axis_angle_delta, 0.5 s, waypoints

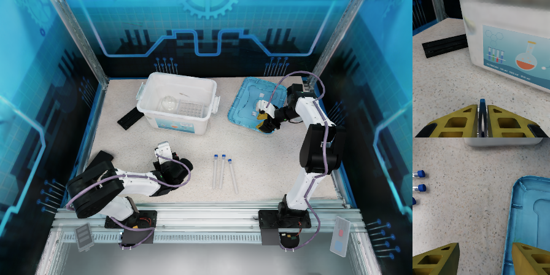R 383 -226 132, 15 68 -72, 98 -20 1, 40. L 268 187 101, 91 32 -25, 33 -94 2, 5. Camera -165 2 959, 50 0 -87, 0 -100 0

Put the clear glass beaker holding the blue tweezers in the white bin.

right position: 0.0 0.0 0.0; gripper: 4.0
left position: -0.1 0.2 -0.4; rotation: 0.69 0.72 0.00 1.3; gripper: 5.4
